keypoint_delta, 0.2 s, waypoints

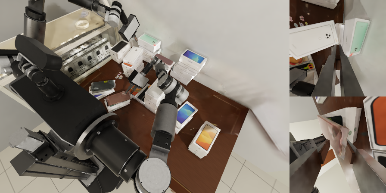R -115 829 555, -62 56 -55, 57 80 18, 31. L -63 636 896, 30 90 30, 55 -42 72, 0. Camera 918, 0 85 53, 100 0 0

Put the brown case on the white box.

R514500505497496499503503501 L500500500500500500500500500
